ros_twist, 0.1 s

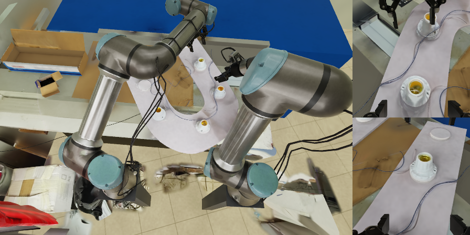R 579 -190 86, 40 47 -79, 76 -65 0, 88. L 720 -63 130, -32 -29 -90, -67 75 0, 87. Camera -144 39 942, 46 0 -89, 5 -100 2

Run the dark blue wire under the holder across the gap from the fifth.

right_twist: {linear: {x: 0.000, y: 0.000, z: 0.000}, angular: {x: 0.00, y: 0.00, z: 0.00}}
right_gripper: {position: 0.088}
left_twist: {linear: {x: 0.000, y: 0.000, z: 0.000}, angular: {x: 0.00, y: 0.00, z: 0.00}}
left_gripper: {position: 0.087}
